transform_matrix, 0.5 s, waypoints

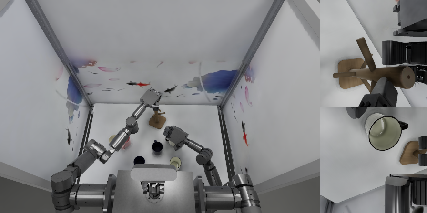R 437 -133 170, 34 -22 -91, -83 -52 -19, 102, tips -59 -38 150, -92 -154 147, -68 -174 144, -6 -90 64. L 656 20 286, 4 -12 -99, 99 -10 5, 0, tips -56 96 112, -58 119 116, -22 94 85, -11 105 32. Camera -106 -17 1418, 54 0 -84, 2 -100 1
right matrix: 0.431 -0.835 0.342 0.437 -0.829 -0.517 -0.216 -0.133 0.357 -0.190 -0.915 0.170; gripper: 0.102; thumb: -0.059 -0.038 0.150; index: -0.092 -0.154 0.147; middle: -0.068 -0.174 0.144; ring: -0.006 -0.090 0.064
left matrix: 0.106 0.994 0.035 0.656 0.988 -0.101 -0.118 0.020 -0.113 0.047 -0.992 0.286; gripper: 0.000; thumb: -0.056 0.096 0.112; index: -0.058 0.119 0.116; middle: -0.022 0.094 0.085; ring: -0.011 0.105 0.032

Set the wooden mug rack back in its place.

right matrix: 0.434 -0.835 0.337 0.437 -0.827 -0.518 -0.219 -0.133 0.358 -0.183 -0.916 0.170; gripper: 0.104; thumb: -0.059 -0.039 0.150; index: -0.091 -0.153 0.147; middle: -0.067 -0.173 0.144
left matrix: -0.087 0.995 0.053 0.660 0.990 0.092 -0.107 0.022 -0.111 0.043 -0.993 0.286; thumb: -0.056 0.097 0.111; middle: -0.022 0.096 0.087
